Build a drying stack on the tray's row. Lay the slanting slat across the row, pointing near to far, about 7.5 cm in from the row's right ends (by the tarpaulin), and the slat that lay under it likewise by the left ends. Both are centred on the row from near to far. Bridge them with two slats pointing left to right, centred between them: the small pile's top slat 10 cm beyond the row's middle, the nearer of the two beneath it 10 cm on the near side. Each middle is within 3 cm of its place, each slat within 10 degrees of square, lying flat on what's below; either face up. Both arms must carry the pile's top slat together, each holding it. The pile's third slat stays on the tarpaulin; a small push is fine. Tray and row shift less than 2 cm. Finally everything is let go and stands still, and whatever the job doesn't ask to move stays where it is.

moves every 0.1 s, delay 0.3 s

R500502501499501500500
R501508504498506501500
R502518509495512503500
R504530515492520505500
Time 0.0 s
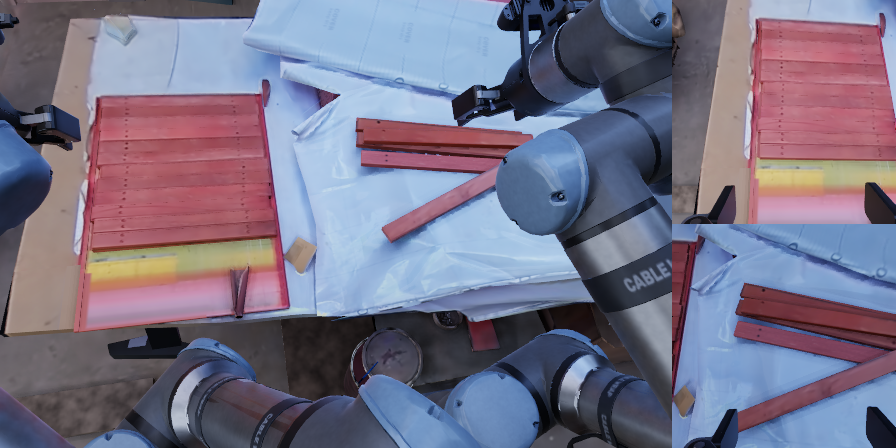C558 R566626377492589544598500519088 L415625349493588546598497519087

R506542520490528507500
R508554524487535508500
R511564525486541509500
R515572525485546509500
R518577524484550508500
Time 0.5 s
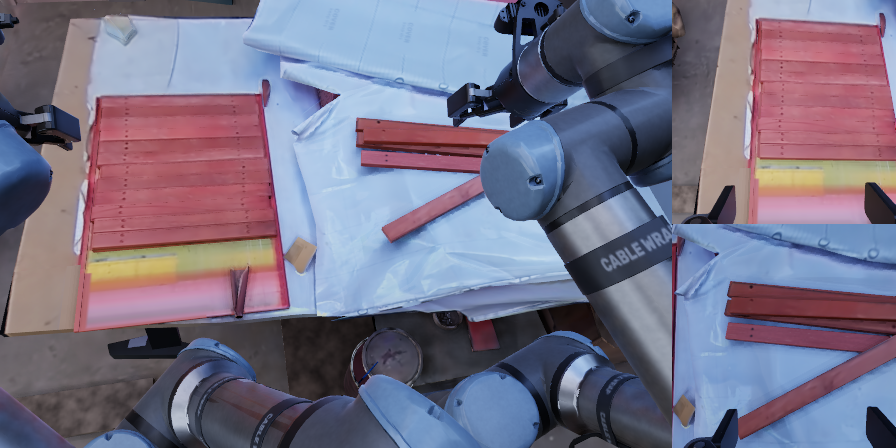C558 R567632380495591540600504504088 L415625349493588546598497519087

R521581521484551507500
R523581517484552506500
R524579512486550505500
R524573508487547504500
R522565505489541503500
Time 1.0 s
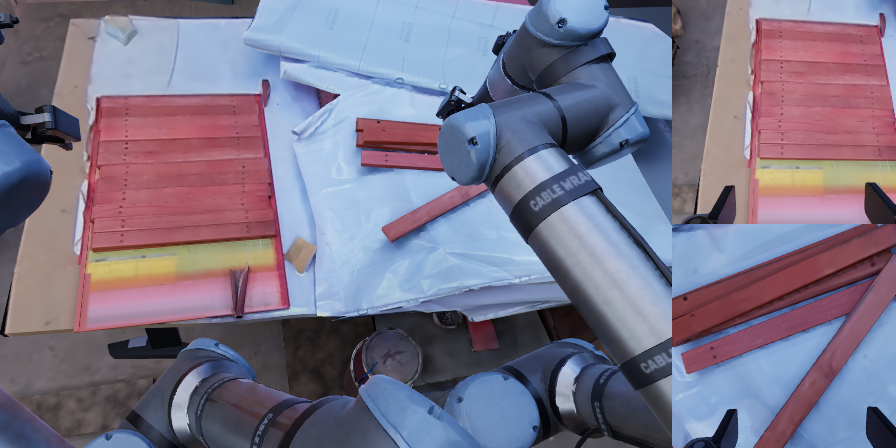C558 R572655388503597524587509452088 L415625349493588546598497519087

R519554502491534502500
R514540501493525501500
R509526500496517500500
R505516500497510500500
R503508500499505500500
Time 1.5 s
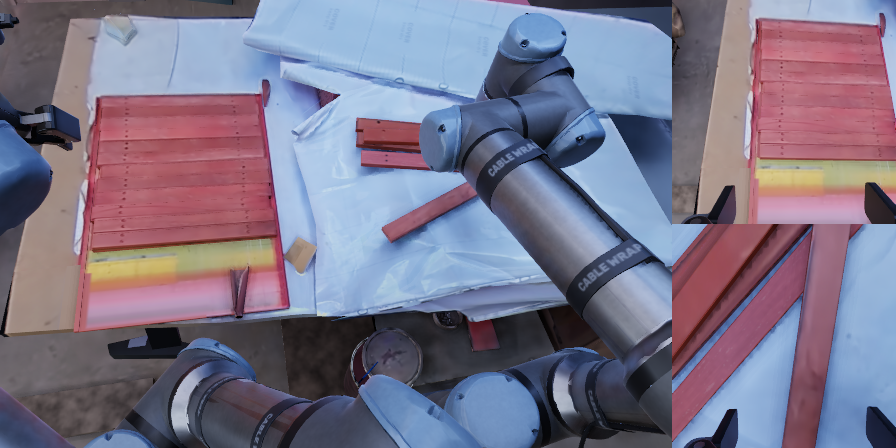C558 R579675390507599509559503419088 L415625349493588546598497519087

R501504500
R501502500
hold
hold
hold
